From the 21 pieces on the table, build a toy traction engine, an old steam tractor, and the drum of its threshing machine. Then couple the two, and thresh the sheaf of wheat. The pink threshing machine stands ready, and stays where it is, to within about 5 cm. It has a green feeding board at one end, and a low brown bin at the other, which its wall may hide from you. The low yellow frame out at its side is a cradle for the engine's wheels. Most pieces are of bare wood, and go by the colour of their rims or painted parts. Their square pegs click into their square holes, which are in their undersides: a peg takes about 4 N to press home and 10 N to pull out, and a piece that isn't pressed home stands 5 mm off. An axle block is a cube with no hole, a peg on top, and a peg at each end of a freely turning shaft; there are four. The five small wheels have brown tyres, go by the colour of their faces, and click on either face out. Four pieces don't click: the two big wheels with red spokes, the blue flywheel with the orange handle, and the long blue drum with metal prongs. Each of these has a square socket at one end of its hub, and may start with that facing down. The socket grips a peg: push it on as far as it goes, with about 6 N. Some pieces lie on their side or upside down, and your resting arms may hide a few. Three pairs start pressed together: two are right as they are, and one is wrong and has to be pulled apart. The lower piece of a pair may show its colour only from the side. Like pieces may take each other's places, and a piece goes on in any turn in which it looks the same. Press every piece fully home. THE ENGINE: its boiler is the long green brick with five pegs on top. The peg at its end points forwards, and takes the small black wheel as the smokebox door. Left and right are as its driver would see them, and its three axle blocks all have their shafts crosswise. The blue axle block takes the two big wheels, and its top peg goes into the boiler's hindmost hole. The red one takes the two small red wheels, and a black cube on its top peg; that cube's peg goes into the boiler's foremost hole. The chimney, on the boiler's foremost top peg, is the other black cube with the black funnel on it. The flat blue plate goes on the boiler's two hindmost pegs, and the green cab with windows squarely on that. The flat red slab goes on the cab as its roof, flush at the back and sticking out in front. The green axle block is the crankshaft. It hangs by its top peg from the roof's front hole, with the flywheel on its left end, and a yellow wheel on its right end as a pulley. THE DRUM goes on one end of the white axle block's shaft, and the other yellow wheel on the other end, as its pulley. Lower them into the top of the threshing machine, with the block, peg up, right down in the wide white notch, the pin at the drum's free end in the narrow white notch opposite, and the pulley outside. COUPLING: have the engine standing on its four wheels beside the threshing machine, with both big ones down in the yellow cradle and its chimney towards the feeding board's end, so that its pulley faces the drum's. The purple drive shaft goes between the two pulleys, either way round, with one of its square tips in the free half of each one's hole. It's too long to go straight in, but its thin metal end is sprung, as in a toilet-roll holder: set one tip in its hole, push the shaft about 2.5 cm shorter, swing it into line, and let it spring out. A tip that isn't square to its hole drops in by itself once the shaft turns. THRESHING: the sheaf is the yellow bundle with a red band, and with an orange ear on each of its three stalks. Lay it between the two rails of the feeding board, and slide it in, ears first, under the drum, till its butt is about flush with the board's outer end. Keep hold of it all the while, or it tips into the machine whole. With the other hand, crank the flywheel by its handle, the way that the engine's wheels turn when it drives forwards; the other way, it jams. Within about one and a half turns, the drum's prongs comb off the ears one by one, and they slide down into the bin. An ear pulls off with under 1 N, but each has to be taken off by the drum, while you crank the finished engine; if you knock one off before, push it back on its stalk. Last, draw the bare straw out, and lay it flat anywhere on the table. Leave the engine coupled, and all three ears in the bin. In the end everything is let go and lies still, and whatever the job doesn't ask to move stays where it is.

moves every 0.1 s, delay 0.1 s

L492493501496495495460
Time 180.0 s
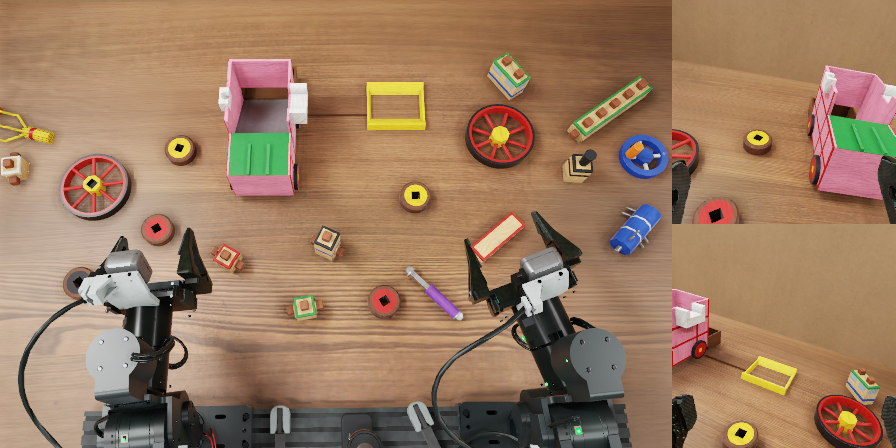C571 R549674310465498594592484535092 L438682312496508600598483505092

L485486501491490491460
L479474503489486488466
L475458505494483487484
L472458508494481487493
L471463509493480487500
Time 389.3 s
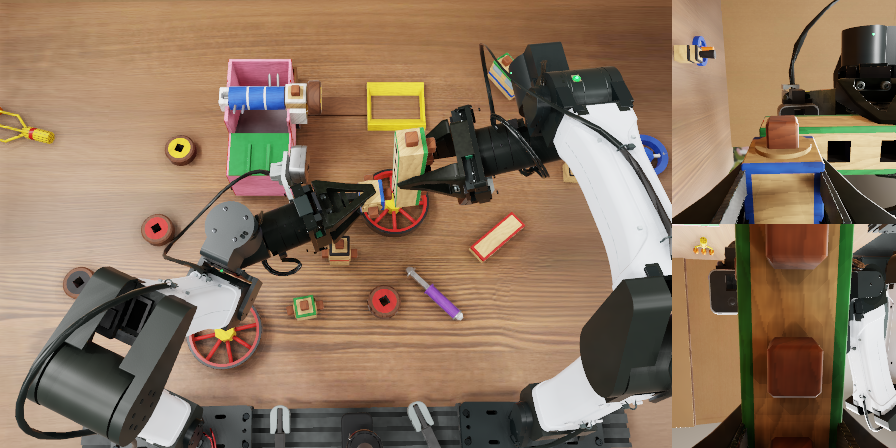C571 R515659322406533492509499400031 L512675321592494538495400499031

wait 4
L500499499
L501500499
L501500499
L501500500
hold
L501501501
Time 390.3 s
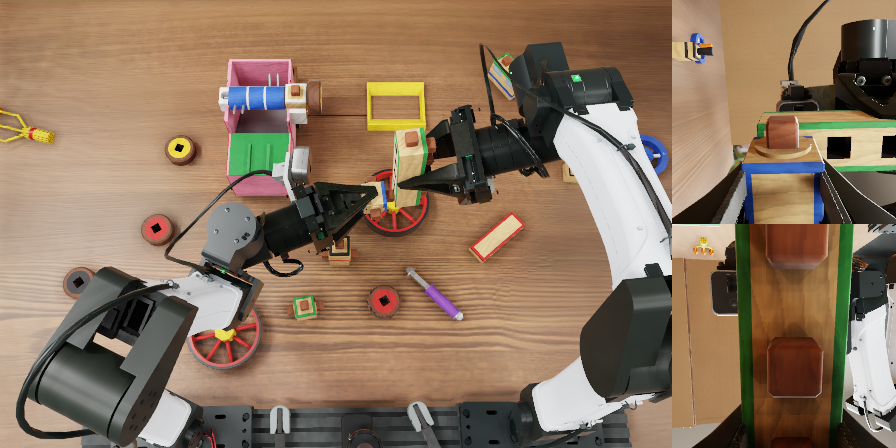C571 R515659322406533492509499400031 L513674321593494537494400498031

hold
L502500501
L502500501
L502500501
L502500502
L502500502
L503500502
L503500502
L503499502
L503499501
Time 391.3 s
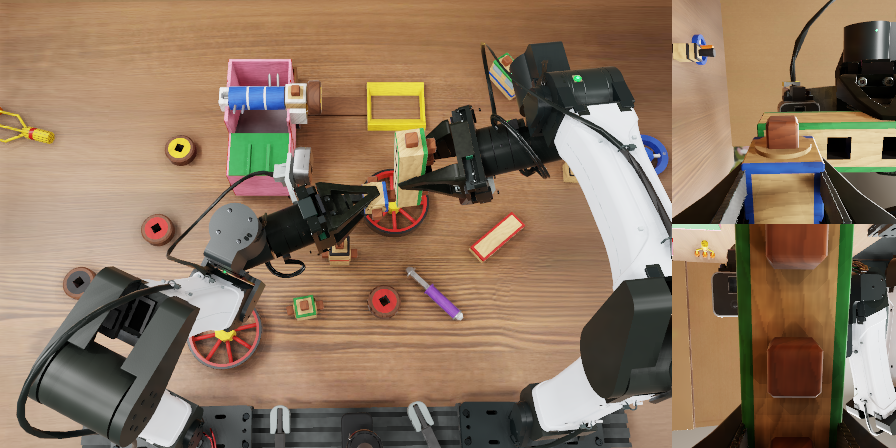C571 R515659322406534492508499400031 L513675321592494538495400498031

L503499502
L504499502
L504499501
R499498500 L503498501
R499498500 L503498501
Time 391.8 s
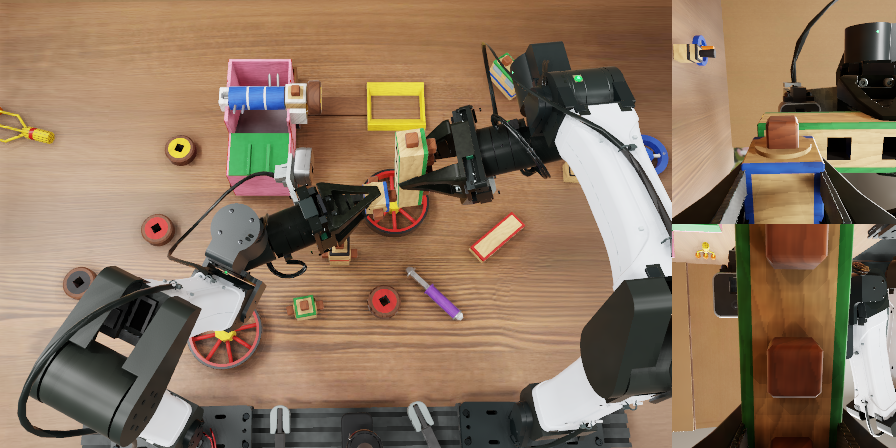C571 R515660322407535492508499400031 L514675321592495538495400499031

R499498500 L503498501
R499498500 L503498501
R499498501 L503498501
R498498500 L502498501
R498498500 L502498500
R498498500 L502498500
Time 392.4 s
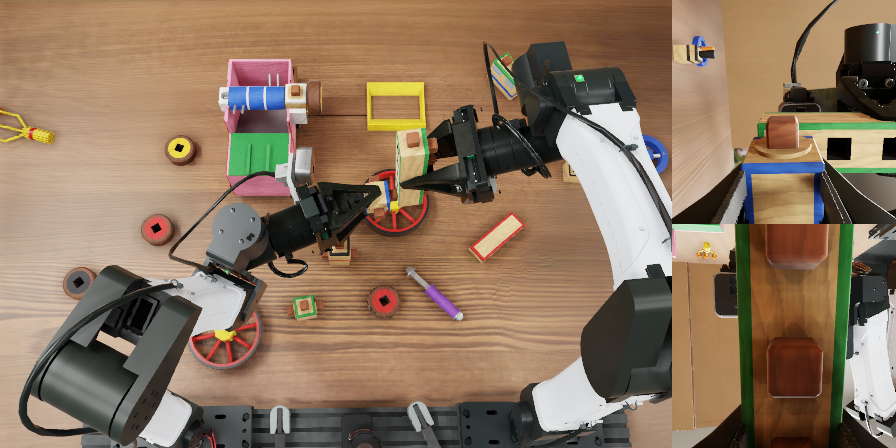C571 R516660322407535492508500400031 L514675321592495538495400498031

R498498500 L502498500
R498498500 L502498500
R498498500 L501498500
R498498500 L501498500
R498498500 L502498500
R498498500 L502498500
R498498500 L501498500
R498498500 L496498499
R498498500 L493498499
R498498500 L490498498
R498498500 L487498498500499500490
R498498500 L487499497
L489500498
L491503500499500499490
R499502500 L492503500
R500502500 L493504500
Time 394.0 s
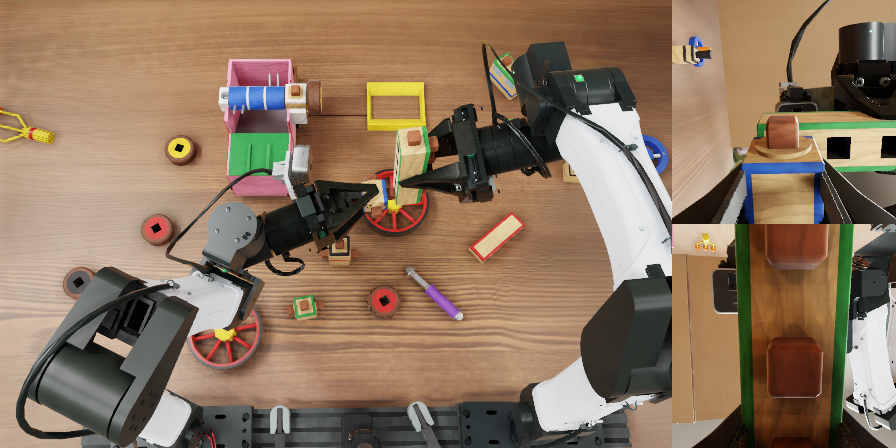C571 R515658322406532492508500400031 L513674321592493538494400497031

R500503500 L493504499
R500503500 L494504499
R500503500 L494504500
R500503500 L494504500
R500503500 L494504500
R500502500 L494504500
R500502501 L494503500
L494503500
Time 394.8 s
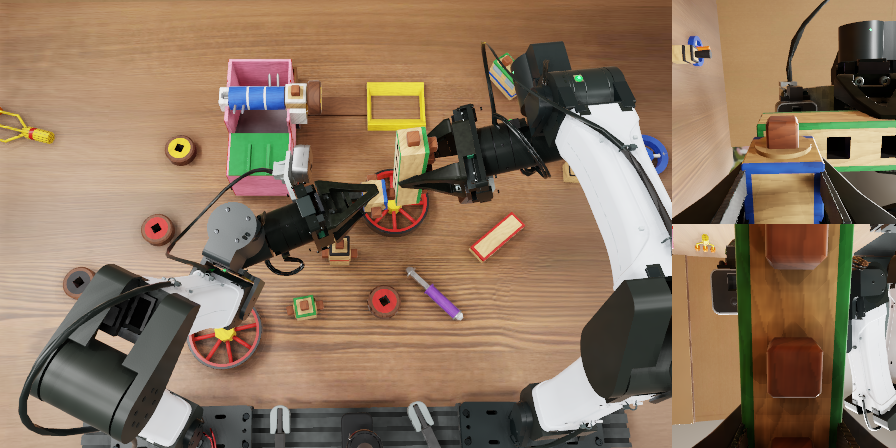C571 R515659322406532492508500400031 L513674321593493537494400497031

L495503500
L496503499
L497503499
R502501501 L498503499
R502501501 L499502500
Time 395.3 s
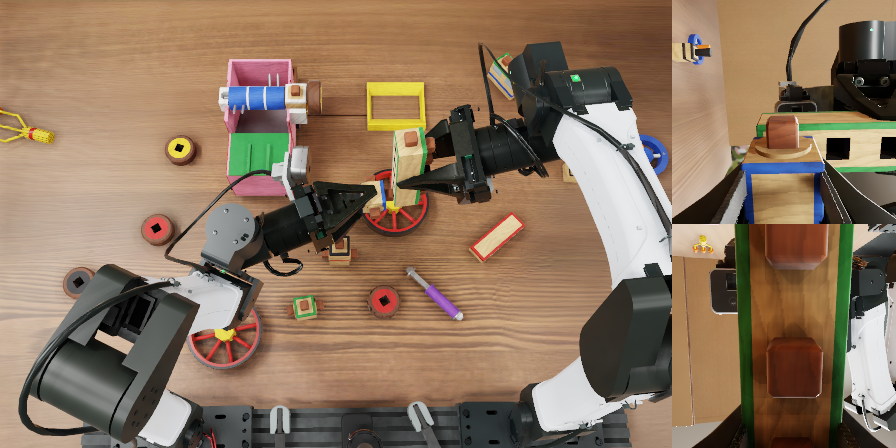C571 R514659322406533491509499400031 L512674321593493537493400498031

R502500501
R502500501
R502500501
R502500501
R502500501
R502500501
R502500501
R502500501
R502500501
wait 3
L500500501
L501500502
L502499502
L503499501
L503499501
L504499501
L505499500
L505498500
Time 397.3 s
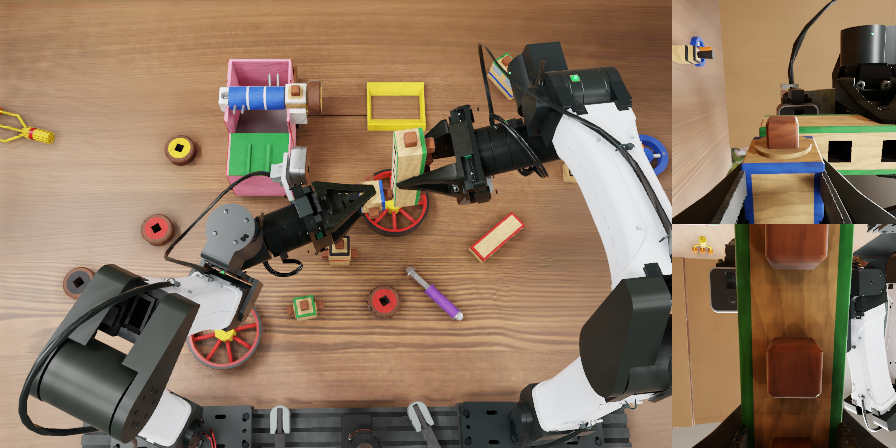C571 R514659322406533491509499400031 L512675321592494538494400499031

L504499501
L504498501
L505498501
L505498501
L505497501
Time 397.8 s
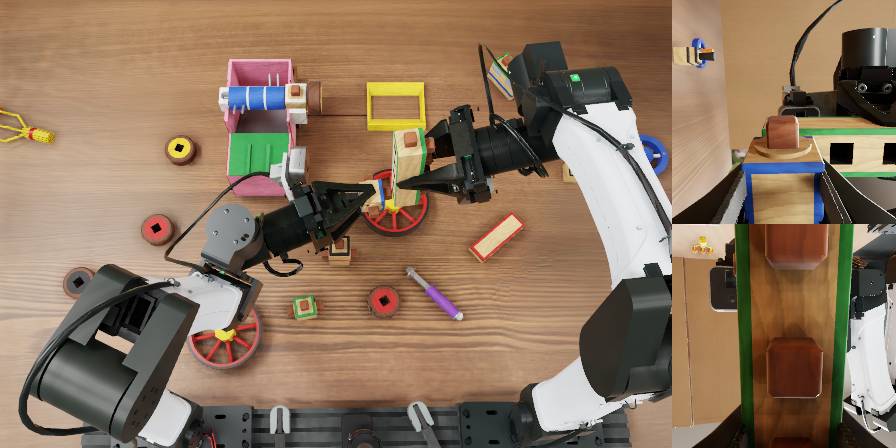C571 R514659322406533491509499400031 L512675322592494539494400499031

L505496501
L505495502
L504495501
L504496501
L505496500
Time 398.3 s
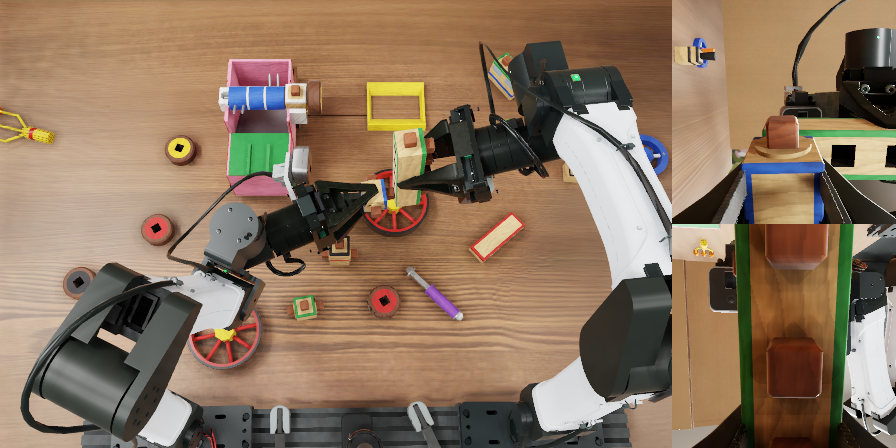C571 R515659322406534491509500400031 L513675322592494539494400500031

L504496500
L504496500
L503496499
L503496499
L503496499
L503496499
R498499499 L502497499
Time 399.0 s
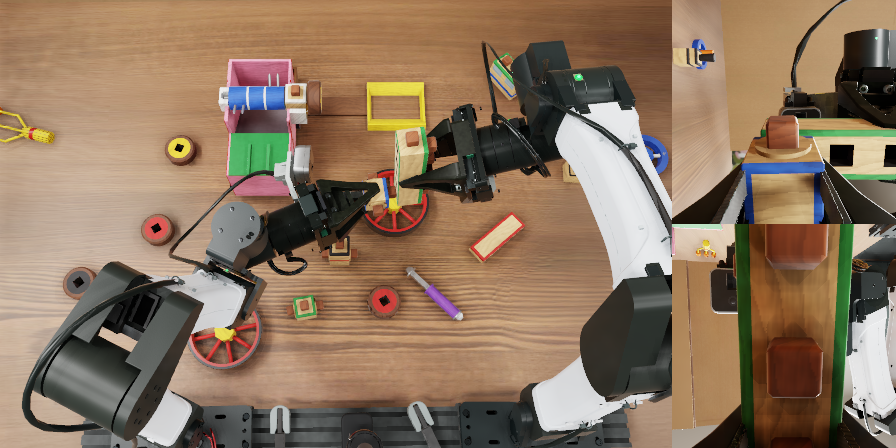C571 R515659322406534492508500400031 L513675322592494539494400499031

R498499499 L501498499
L498501499
L498502500
L498502500
L498502500
L498502500
L498501500
L499502499
L499502498
L499502499
R495497497499499502490 L505500496500502500490
R491492495498498505490 L512498492501505500490
R488488493497497508490 L513496491503506499490
R486484492497496511490 L515496488505507498490
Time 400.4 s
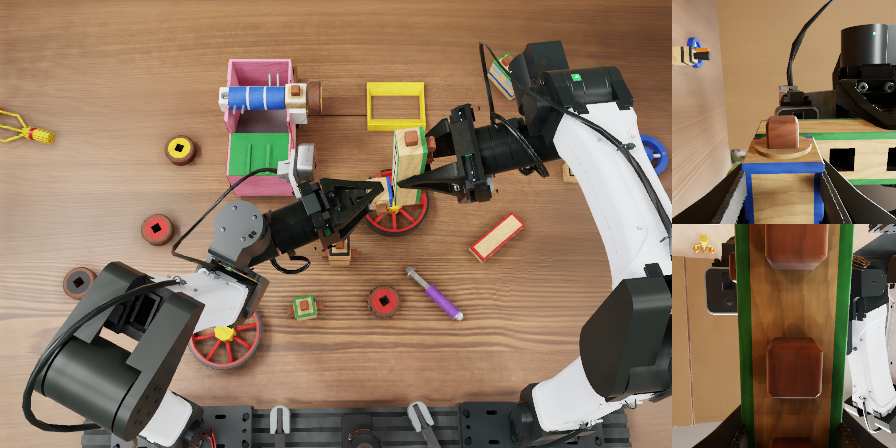C571 R514659322406533491509499400031 L515674322592493538493400498031

R488484494498497511490 L514495490501507500490
R488484494498497511490 L513495490497507503490
R488484494497497511490 L512494491497508502490
R488483494498497511490 L512494492500509499490
R488484494499497511490 L513494492503506498490
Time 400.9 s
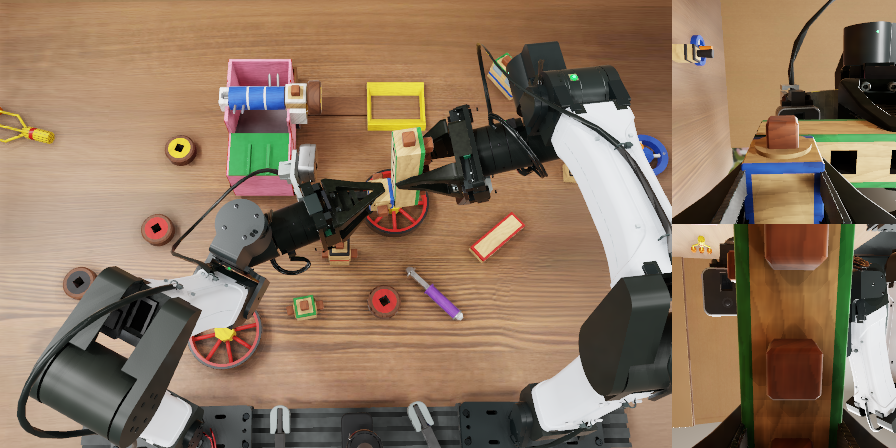C571 R514659322406532491509498400031 L515674322592495538495400499031

R488484494499497511490 L514495491506503499490
R488484494498497510490 L513495491504505499490
R488484494498497510490 L512496492501506499490
R491488495498498507490 L509497494500505500490
R493491497498499505490 L507497496500504500490
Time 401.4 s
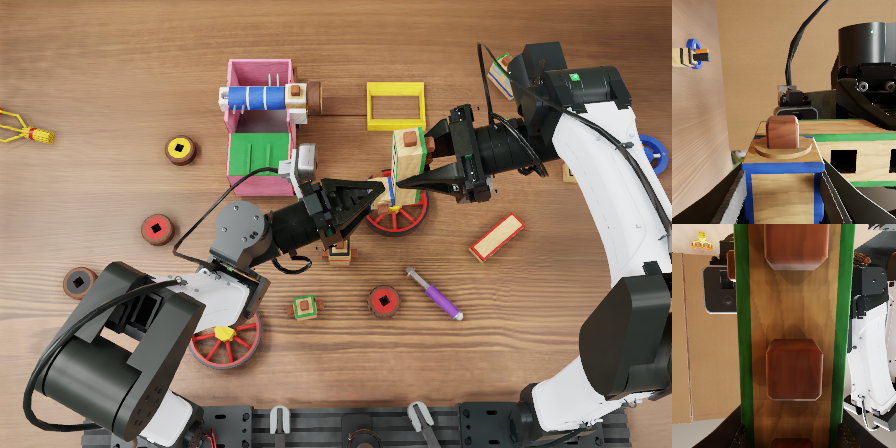C571 R514659322406532491509500400031 L515674322592493539494400497031

R495493497498499504490 L505498497500503500490
R497495498498500502490 L504498499499502500490
R496495498 L504498499
R498497499499500501490 L502499501499501500490
R500499499499500500490 L501499502499500500490
R502501500499501499490 L499499503499499500490
L500499503
L500499503
L500499503
L500500503
L501499502
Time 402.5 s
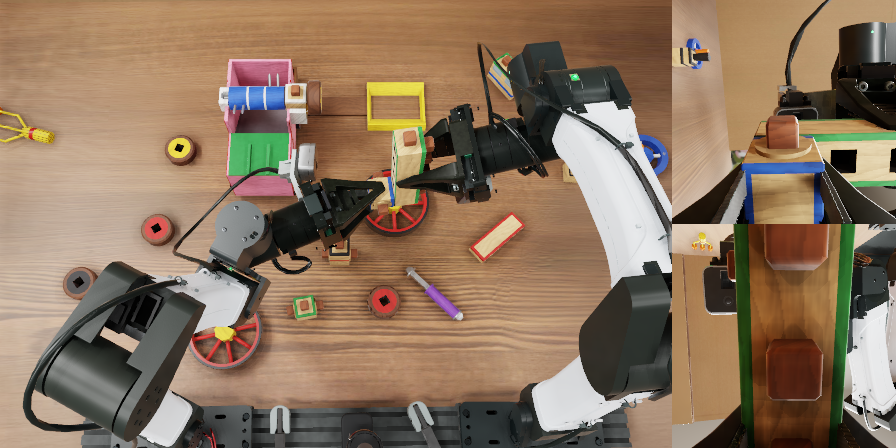C571 R514659322406532491509499400031 L515674322592493539494400497031

L501500502
L500499502
L500499502
L500499502
L500498501
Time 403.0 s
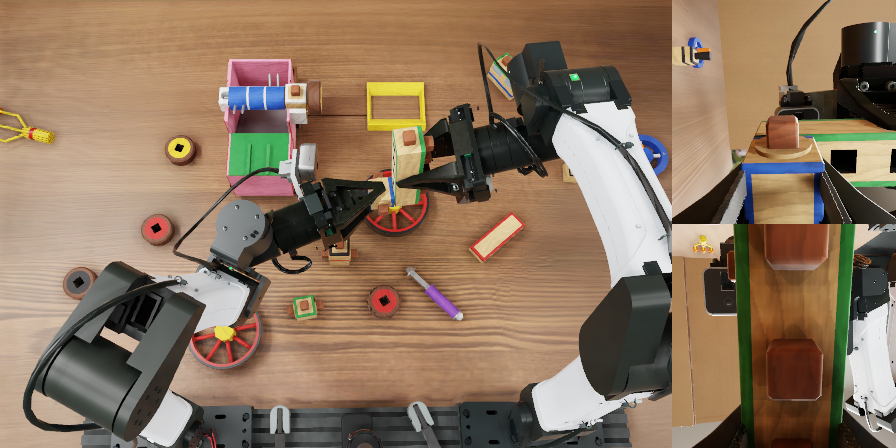C571 R514659322406532491509499400031 L515674322592494538494400498031

L500498501
L500498501
L500497501
L500498501
L500498501500499499523
L500498501500499499523
L500498501501499499519
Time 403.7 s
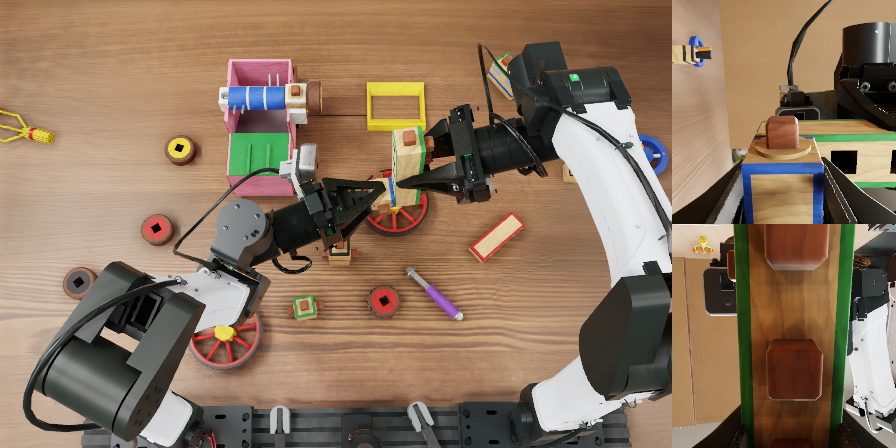C571 R514659322406532491509498400031 L515674322592494538494400499043

R501498500
R501498500
hold
L492503497499501501500
L485505494
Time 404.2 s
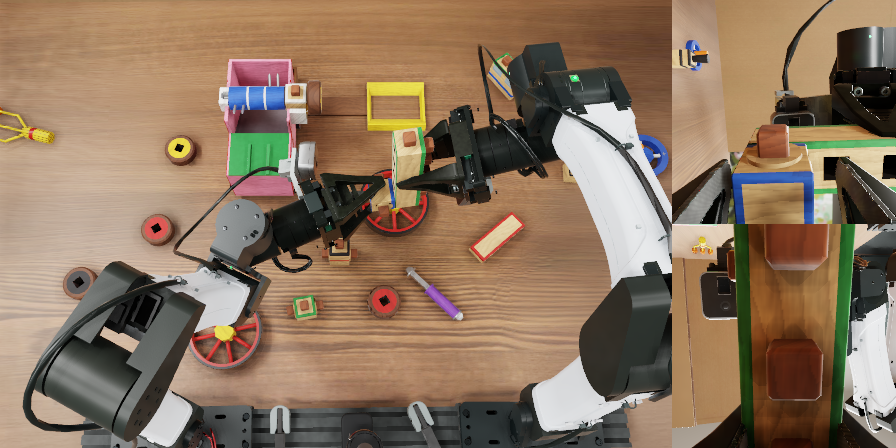C571 R514659322406532491509498400031 L515673323592493539493400498052

L477506490
L471508486499502501500
R495506500506496495490 L469505482494500503500
R491514499510492490490 L468502479488498504500
R490521499514489485490 L480500476486495506500
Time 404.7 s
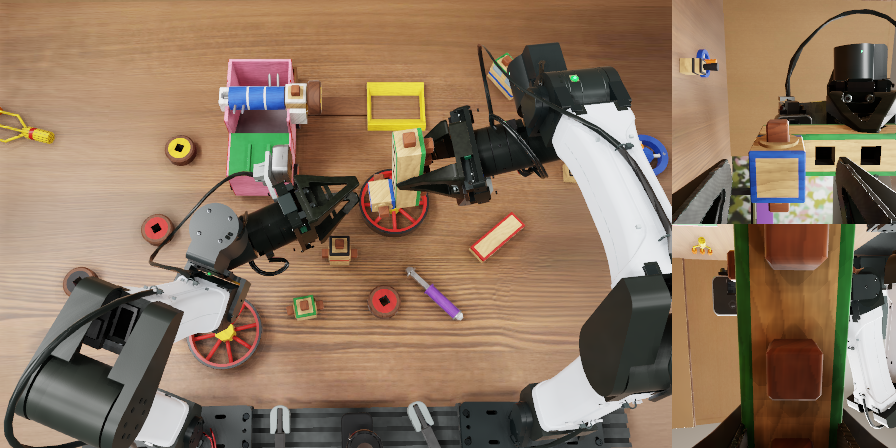C571 R514660321406534490510499401031 L505674322590496543495400502052

R489524502517487483490 L492504477486493507500
R491526505518487482490 L500514480486491510500
R492530507518487482490 L502521484487489512500
R494533508517487481490 L501526487490487515500
R495534510517487481490 L499527489492487517500
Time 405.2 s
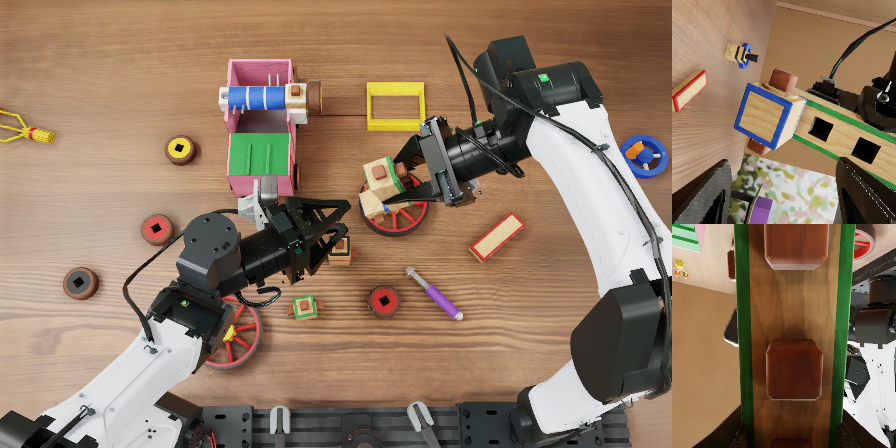C571 R509665318416552484527514405031 L504677313585519549506404527052

R495533511518486481490 L497527491494487520500
R495532512518486481490 L496525493496488521500
R496531513518485482490 L496519496500489522500
R497531514518485482490 L495518497502490522500
R498530515518485482490 L494518497504491523500
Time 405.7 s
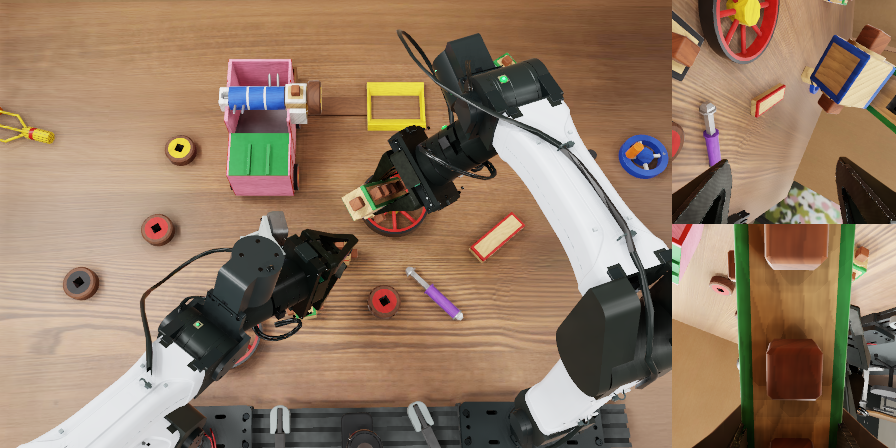C571 R507674318431570482548525416031 L504691306570549552529414543052

R498530516519485482490 L494518497504492524500
R498528517519485482490 L494518498506493525500
R498528517519485482490 L495518499507494526500
R498527518519485481490 L496518500508495526500
R498526519519485481490 L497517501510496526500
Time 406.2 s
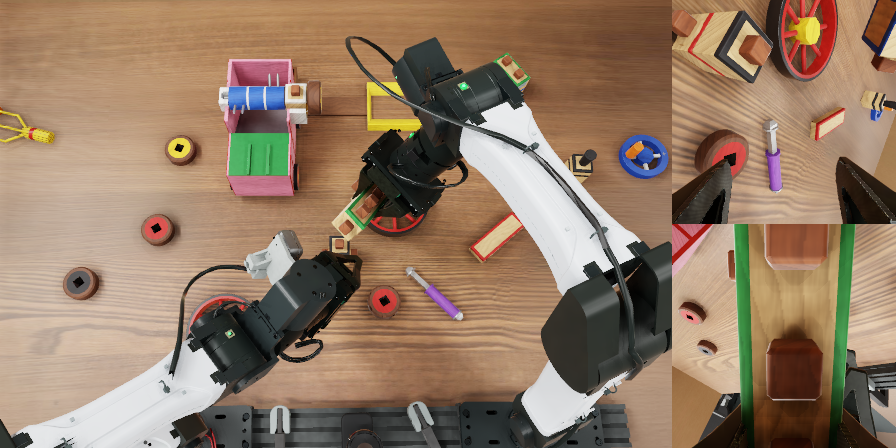C571 R505682319447584485568531433031 L504701301548567556553427543052

R498525521519485481490 L500516502512497525500
R498524522519484482490 L503517502513498525500
R498524522519484482490 L500511504510498518500
R498523522520484482490 L495504505507498512500
R497521522520485481490 L493499505505498506500
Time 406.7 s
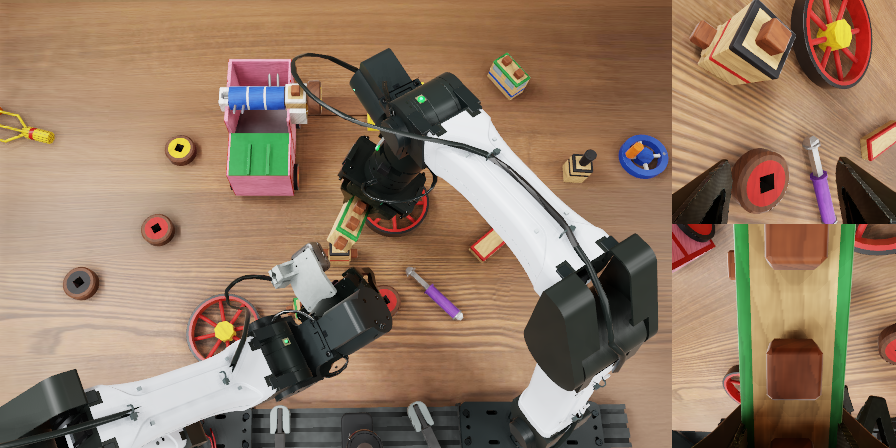C571 R502688321464593494584530455031 L506707300529571564571439536052

R497521522519485481490 L496500503503500505500
R497522523519485480490 L497501501502501504500
R497521524520485481490 L498502500501501504500
R496519524520485481490 L499502500501501503500
R496520522520485480490
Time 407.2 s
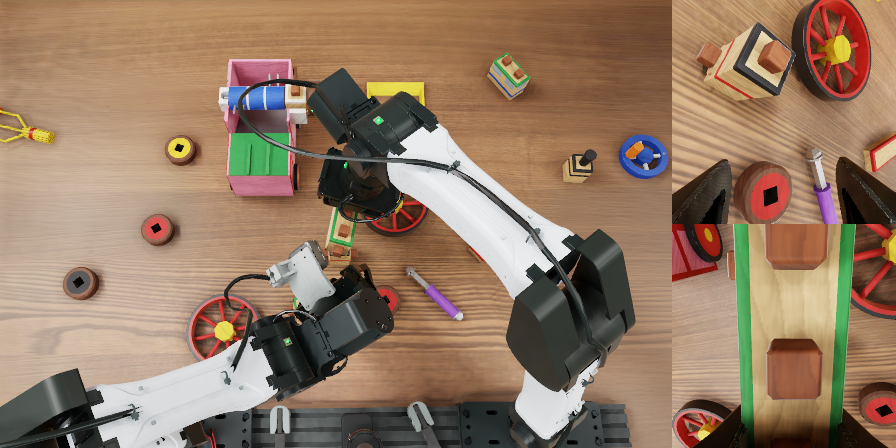C571 R499694324479598508595522480031 L505707302526570566572440535052

R499524519516489482490
R502525517512493485490
R507526513508496487490
R508527510506497488490
R506526508505498489490
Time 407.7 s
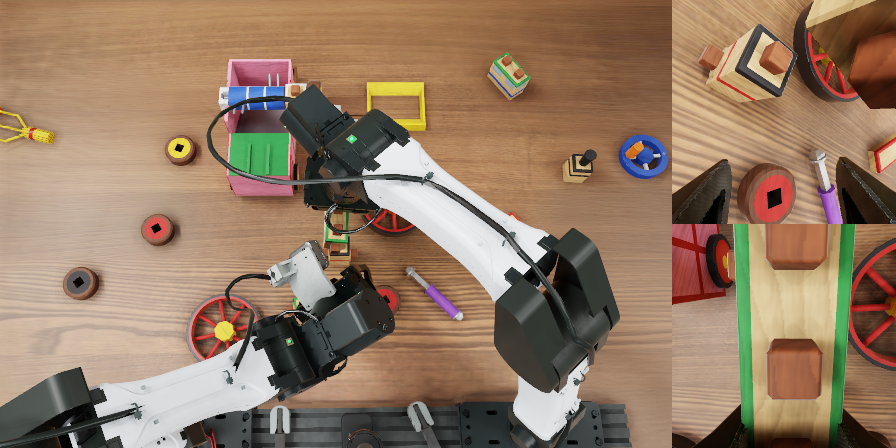C571 R497698328487597521599514495031 L505707302525570567573441534052

R504525507505498489490
R504524508505498490490
R504524508505498490490
R505521507504499491490
R506518506503500491490
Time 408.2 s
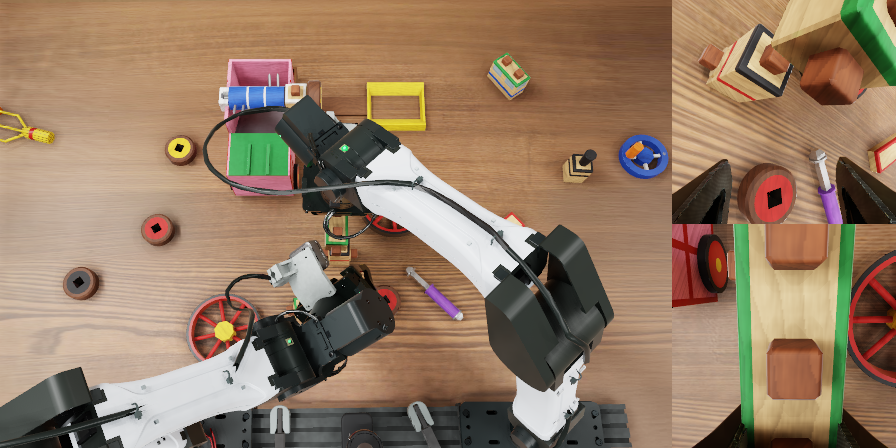C571 R496701329490597523599511499031 L505707302525570567573441534052

R506516506503500492490
R505515506503500492490
R505516506503500492490
R505515506503501493490
R505513505502501494490
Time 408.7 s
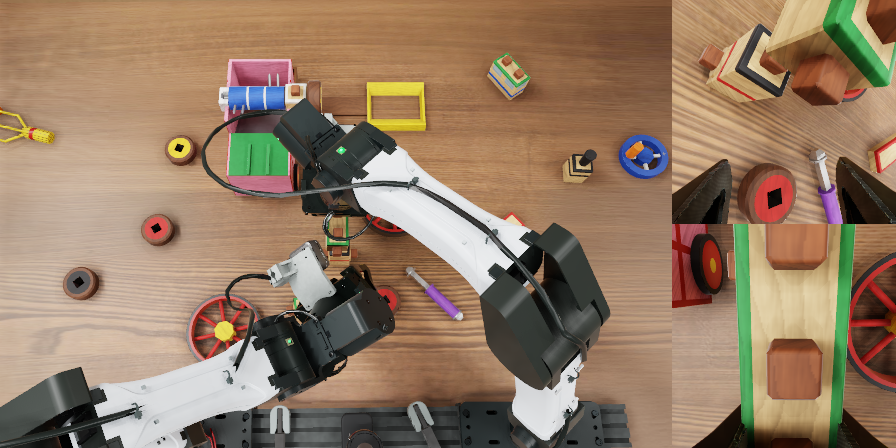C571 R496703329492597524600508500031 L505707302525570567573441534052

R505507503502501496490
R502502503
hold
hold
hold
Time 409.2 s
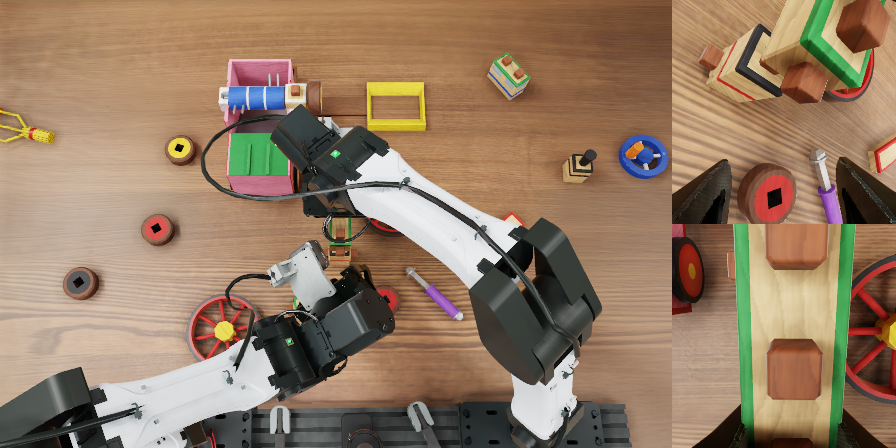C571 R498706330497597526600503499031 L505707302525570567573441534052

hold
R500501500499500500490
R500502500
R500503500
R499502500
R499502500
R500503500
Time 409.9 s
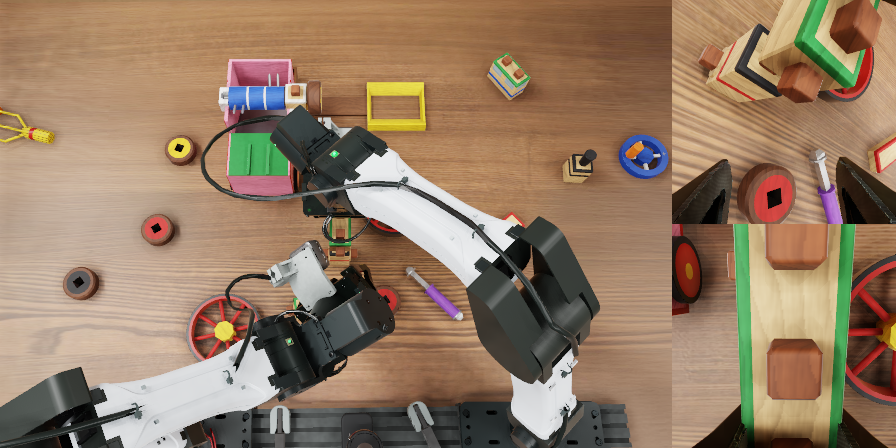C571 R498706330497597526600503499031 L505707302525570567573441534052

R500503500
R501503499
R501503499
R501503499
R501503499
R501503499
R500503499
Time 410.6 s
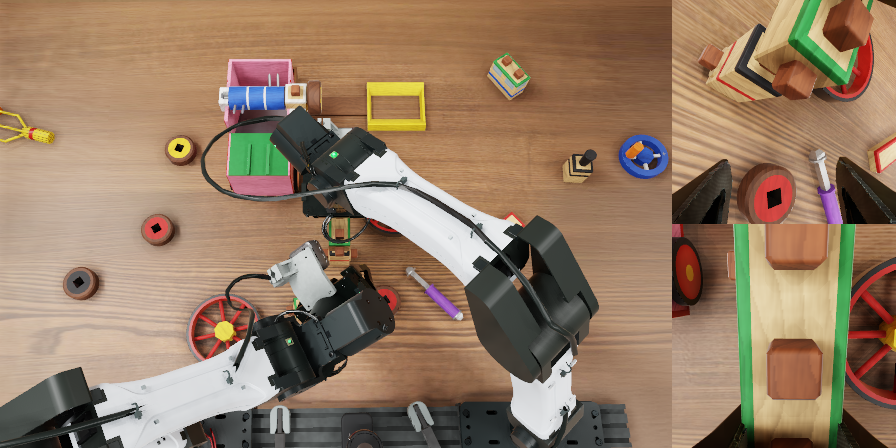C571 R498707330497597526600503499031 L505707302525570567573441534052

R500502499
hold
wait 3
R500500499
R500500498
R500501498
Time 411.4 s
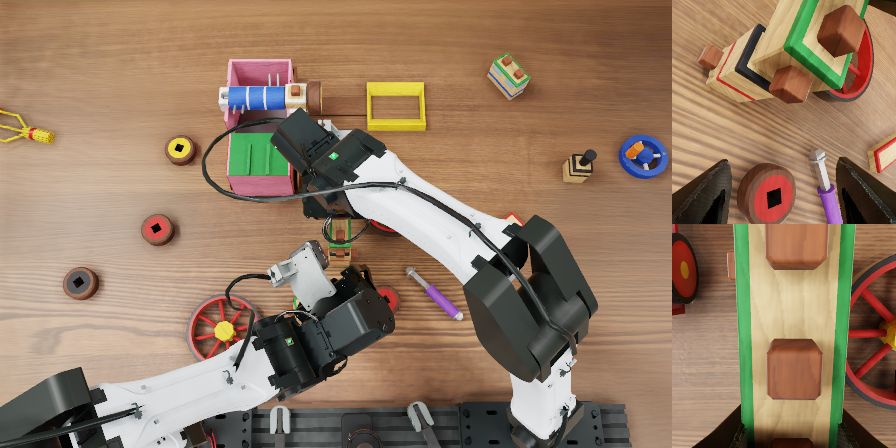C571 R498708330498597526600503499031 L505707302525570567573441534052

hold
R500500499
R500501499
hold
R501502499
R501502499
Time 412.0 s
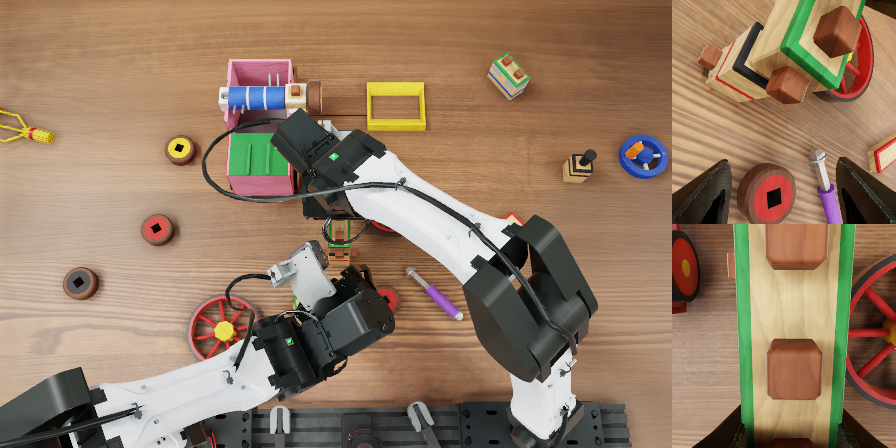C571 R498708330497597525600504500031 L505707302525570567573441534052

R502502499
R502503499
R503503499
R503504499
R503505499
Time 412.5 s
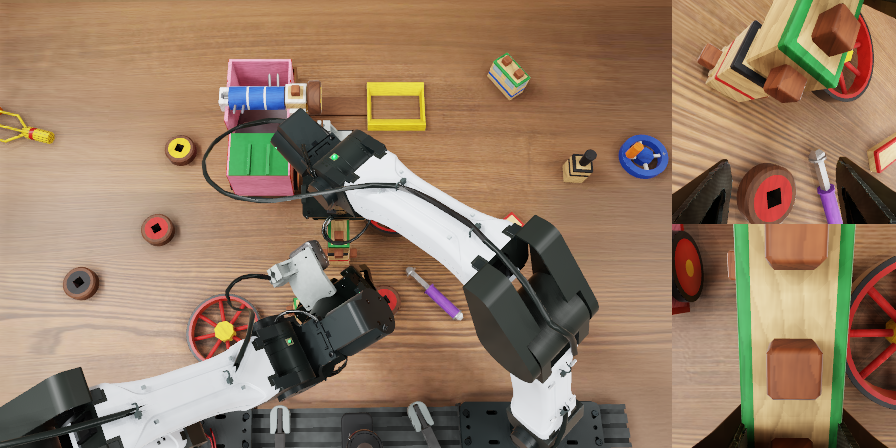C571 R497708330496597525600504500031 L505707302525570567573441534052

R503505499
R503506499
R503506499
R504506499
R504506499
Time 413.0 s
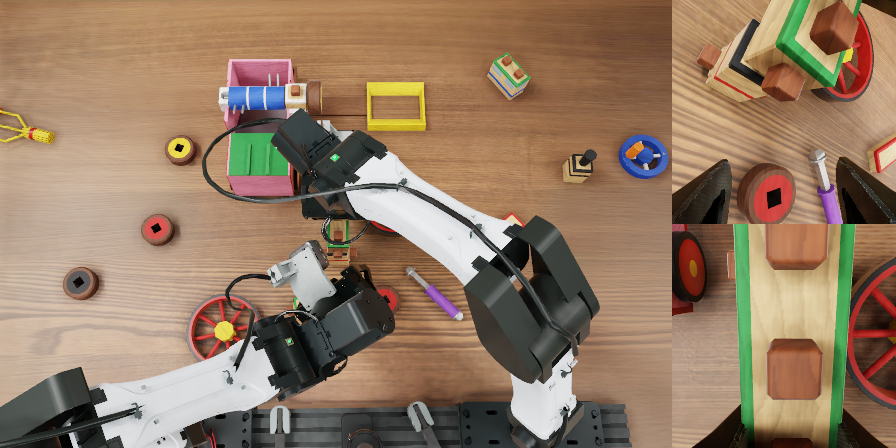C571 R497708330495597526600505500031 L505707302525570567573441534052

R504506499
R504506499
R504506499
R504506499
R504506499
R504506499
R505506499
R504506499
R504506499
R504506499
R503499500500501499490
R501491501500500500490
R501492501499499498490
R500493501499498496490
R497493504
R494492507
R494490507503499500490
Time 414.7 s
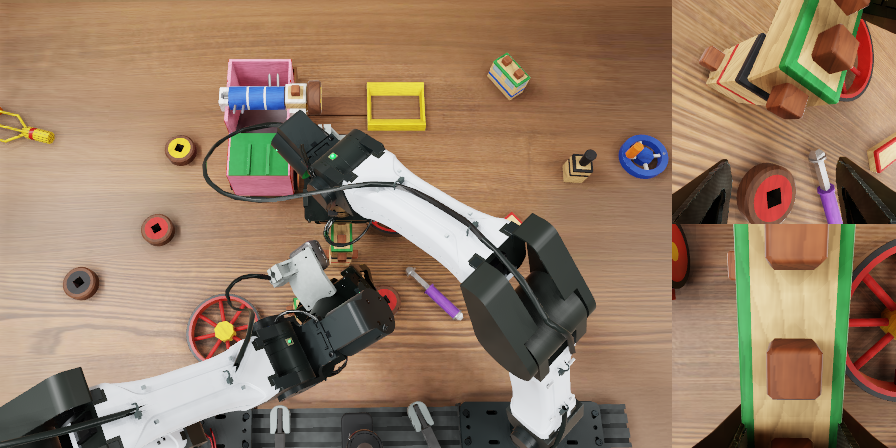C571 R498709328498598522600502500031 L505707302525570567573441534052

R494489507503499501490
R494490507503499501490
R495492506503499500490
R497496503
R499499502
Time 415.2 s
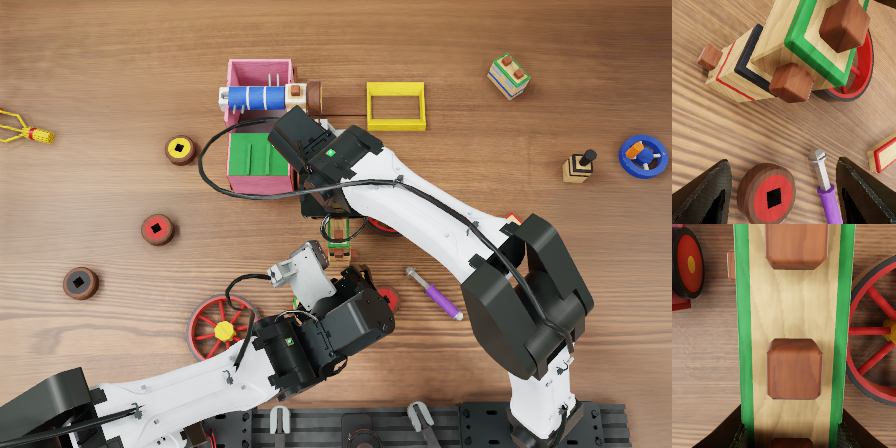C571 R497707330497597524600503501031 L505707302525570567573441534052

hold
hold
hold
hold
R501501500
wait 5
R503501500500501501490
R505500501500502501490
R505501500
R504502499
R504502499
R504502499
R504502499
R504502499
R504502498
R504501499
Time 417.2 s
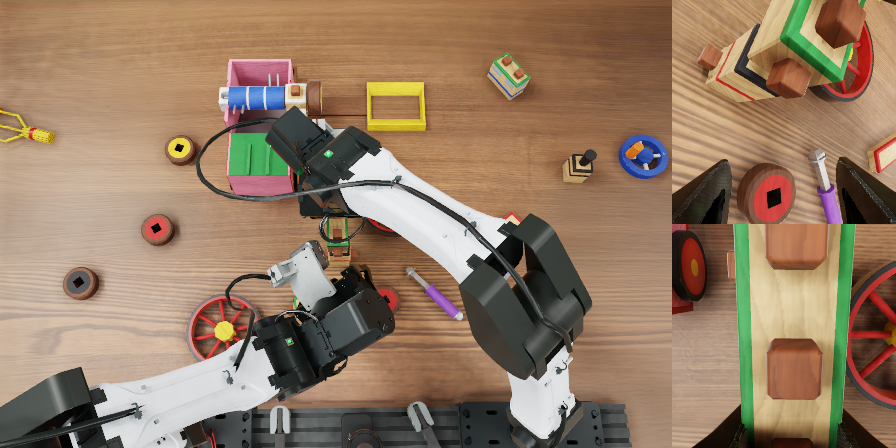C571 R497708330498597525600502502031 L505707302525570567573441534052

R502499500
R501497501
R500496500
R500496500
R499496500
R499496500
R499496500
R499496500
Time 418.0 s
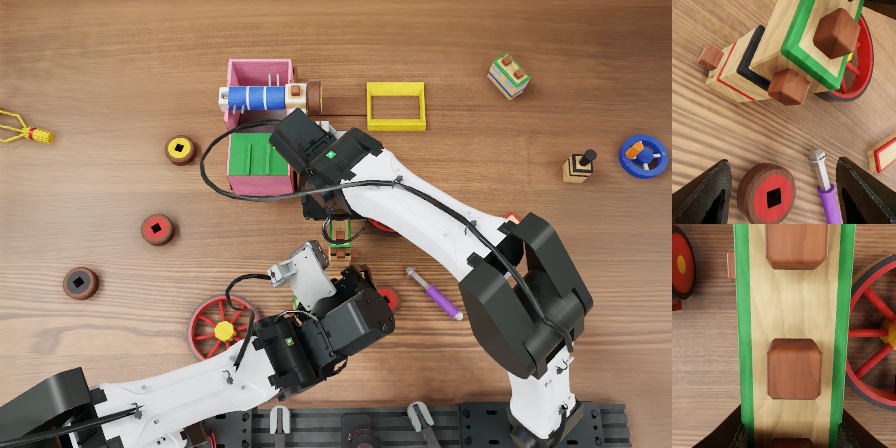C571 R498709330498597524600501501031 L505707302525570567573441534052

R499498500
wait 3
R499501498
R500501498
R500501498
R499501498
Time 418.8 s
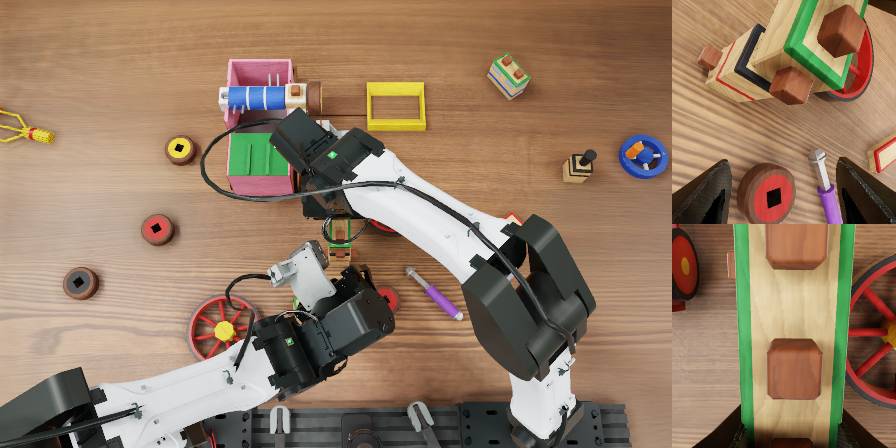C571 R498708330498597525600502501031 L505707302525570567573441534052

hold
R499501499
R499501498
R499502498
R499502499
R499502499
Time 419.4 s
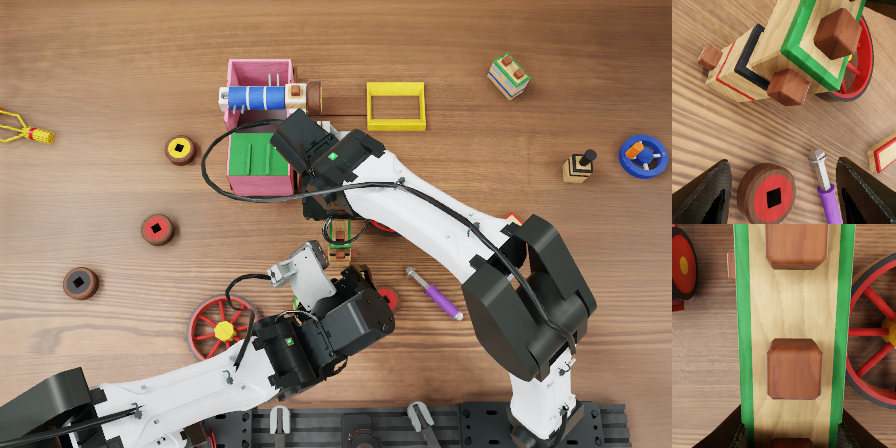C571 R498709330497597525600503500031 L505707302525570567573441534052

R500502498
R499503498
R500503498
R499502499
R499502499
R499502499
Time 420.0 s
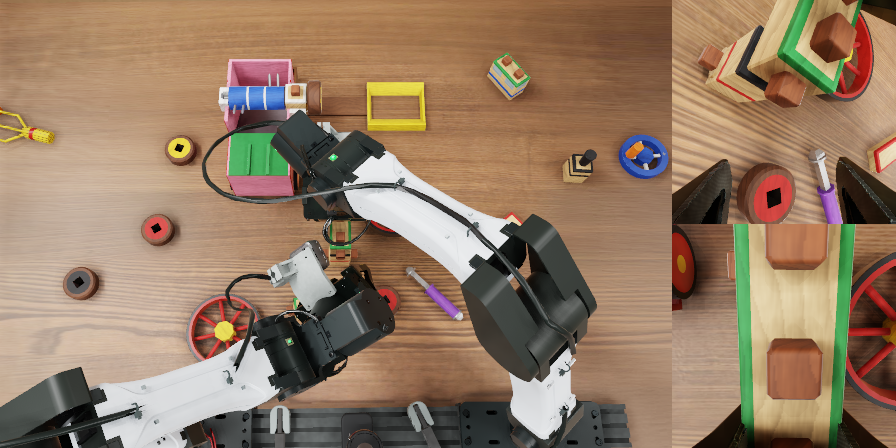C571 R498709330497597525600503500031 L505707302525570567573441534052

R499503499
R499504499
R499503499
R500502499
R500502499
R500502499
R499502499
R500502499
R500502500
R500502500
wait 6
R502509499499500498490
R504517498498500497490
R507521496497500496490
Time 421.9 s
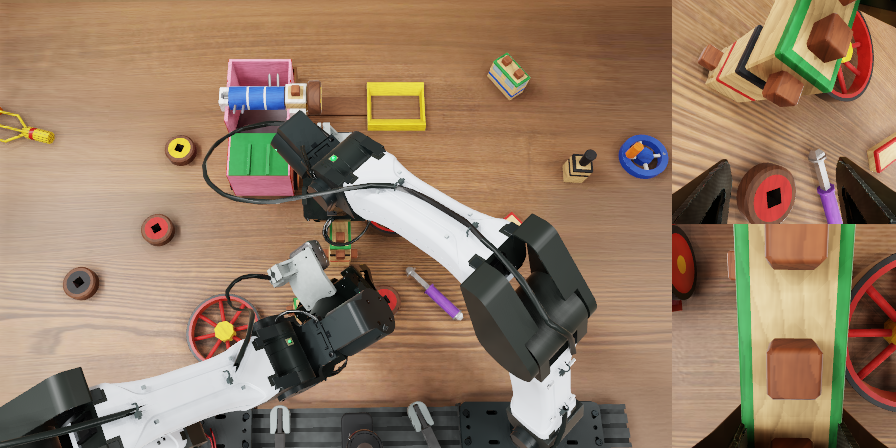C571 R498710330497597525600503500031 L505707302525570567573441534053

R509525494495500494490
R509523494495500494490
R509522494496500494490
R508521494496500494490
R509520494496500494490
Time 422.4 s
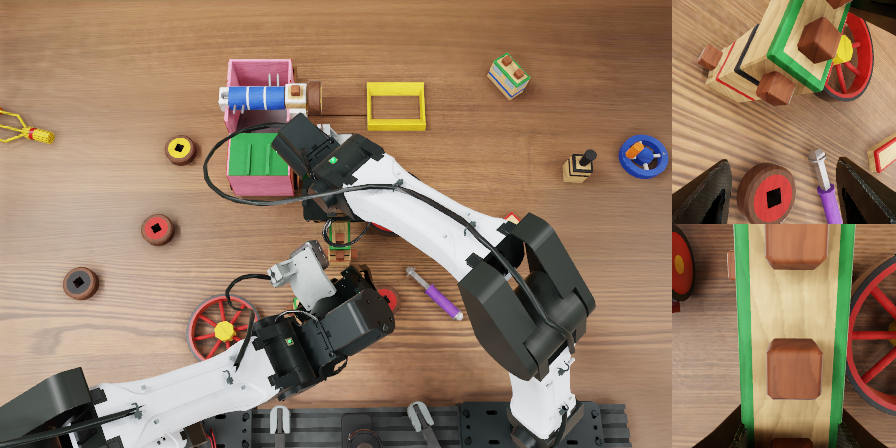C571 R498711330497597525600503500031 L505707302525570567573441534053

R508519495496500495490
R505512496497500496490
R502506498498500498490
R501503499499500499490
R500500500499500500490
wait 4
R500491499
R500483500
R503469504
R505456509503500503490
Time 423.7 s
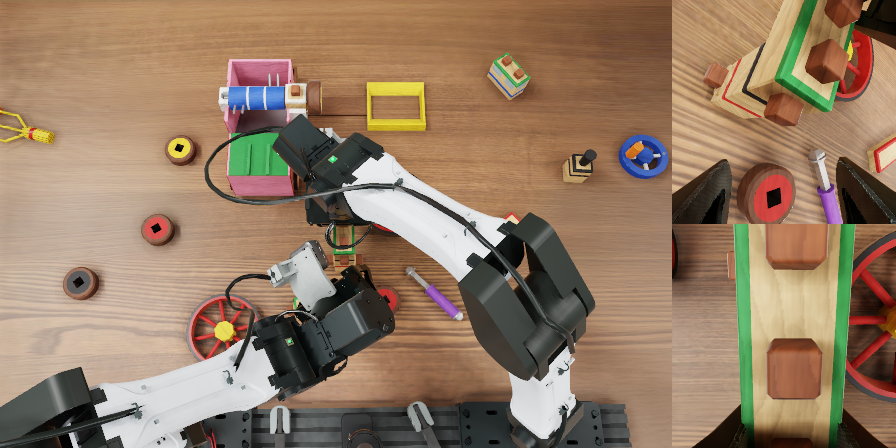C571 R499710328500598521600500500031 L505707302525570567573441534053

R505456511504500504490
R510451511506500505490
R514447510506499505490
R518444508506499504490
R519443508506499504490
